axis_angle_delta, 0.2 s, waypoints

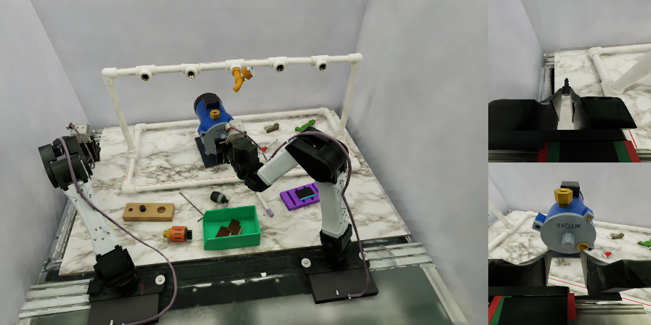R 408 -20 167, 97 25 -3, 25 -97 2, 58. L 553 489 81, 98 -10 -17, -10 -100 0, 17. Camera -425 22 886, 71 -9 -70, -12 -99 0

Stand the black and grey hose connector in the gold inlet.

right position: -3.2 0.2 0.0; rotation: -0.52 0.77 0.37 11.8; gripper: 5.8
left position: 0.0 0.0 0.0; rotation: -0.76 -0.20 0.62 0.1; gripper: 0.0
